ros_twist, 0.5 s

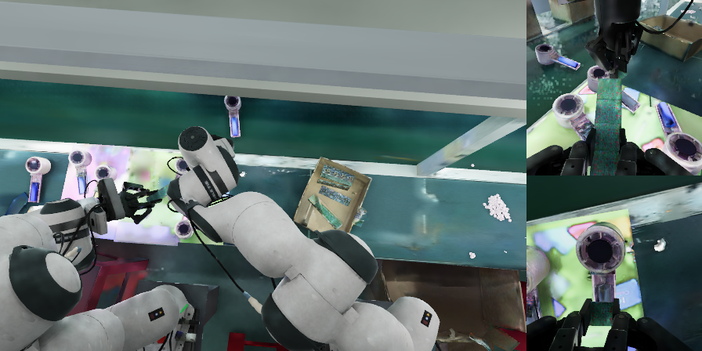R 422 197 85, -4 1 -100, -19 -98 0, 28. L 341 360 127, 41 -72 -57, -87 -49 0, 28. Camera 170 4 1181, 25 2 -97, 8 -100 0

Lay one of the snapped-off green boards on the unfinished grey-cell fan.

right_twist: {linear: {x: 0.000, y: -0.001, z: 0.000}, angular: {x: -0.01, y: 0.00, z: 0.00}}
right_gripper: {position: 0.000}
left_twist: {linear: {x: 0.000, y: 0.000, z: 0.000}, angular: {x: 0.00, y: 0.00, z: 0.00}}
left_gripper: {position: 0.000}
